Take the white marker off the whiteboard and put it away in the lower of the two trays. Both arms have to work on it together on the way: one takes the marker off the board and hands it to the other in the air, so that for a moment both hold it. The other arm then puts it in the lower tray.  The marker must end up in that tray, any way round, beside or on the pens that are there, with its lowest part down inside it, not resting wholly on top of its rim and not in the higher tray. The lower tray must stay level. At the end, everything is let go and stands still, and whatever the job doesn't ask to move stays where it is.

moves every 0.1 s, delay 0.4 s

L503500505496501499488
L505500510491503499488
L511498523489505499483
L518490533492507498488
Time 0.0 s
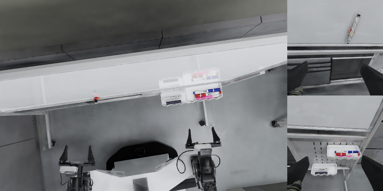C586 R571830231496535593599489508100 L428824212503523597600494499100

L519481538496507498494
L520479542501505500488
L520481545504504502488
L521482547506503503494
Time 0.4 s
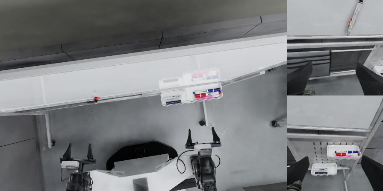C586 R571830231496535593599489508100 L430830215506536593600495495080

L514481535506501502500
L514482535508499503488
L516484536509499505488
L516483537510499506494
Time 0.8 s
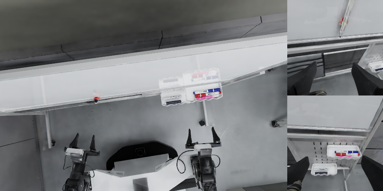C586 R571830231496535593599489508100 L437829226514542590599496487066

L514481534511499504500
L512483526509500502500
L512483522509500502488
L512483521508500502488
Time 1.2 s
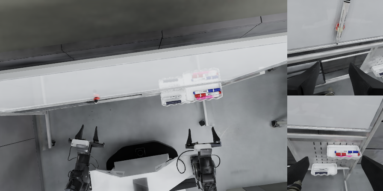C586 R571830231496535593599489508100 L441828236512540591599502487054

L512482520509500501495
L510482518508499501500
L510482516508499501500
L509482516508499501500
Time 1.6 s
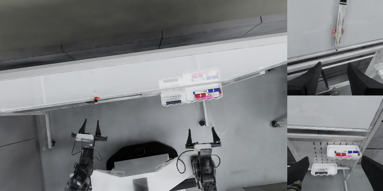C586 R571830231496535593599489508100 L444829242508537593599509488045

L509482516508500501500
L509482515508500500500
L509482512507501499500
L508482510507501498500
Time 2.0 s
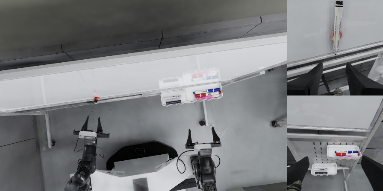C586 R571830231496535593599489508100 L445829245506534594599513489042

L507482508506501498500
L507482508506501497500
L507482508506501497500
L507482508506501497500
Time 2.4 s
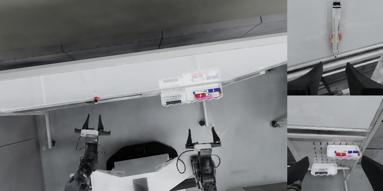C586 R571830231496535593599489508100 L446829248504533594598516490042

L506485506505501498500
L505490503504501498500
L503493501
L501496500
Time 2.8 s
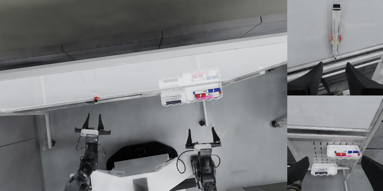C586 R571830231496535593599489508100 L446827248504531595598515490042

L501498500
L500498500
hold
hold
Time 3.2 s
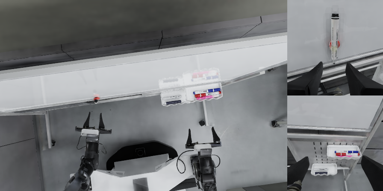C586 R571830231496535593599489508100 L448825250506528596598514490042

hold
hold
L499503507497498501500
L499506515495496501500
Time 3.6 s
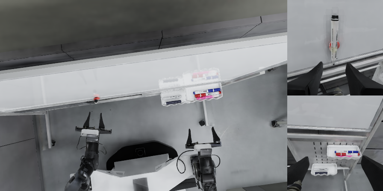C586 R571830231496535593599489508100 L448824250506527596599514490042

L499510522493494501500
L497517523491493502500
L496516516491494502500
L495515513493496501500
L495514512494497501500
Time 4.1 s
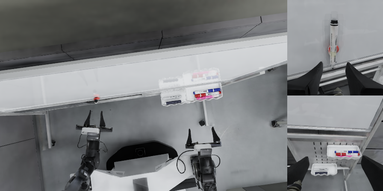C586 R571830231496535593599489508100 L449823253505527596599513491042

L496513511495498501500
L498511510496499501500
L499510508496499501500
L499509507497500500500
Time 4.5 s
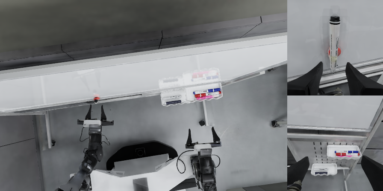C586 R571830231496535593599489508100 L449826259499532595599514496042

L499508507
L498509507
L499508506
L499507503497500500460
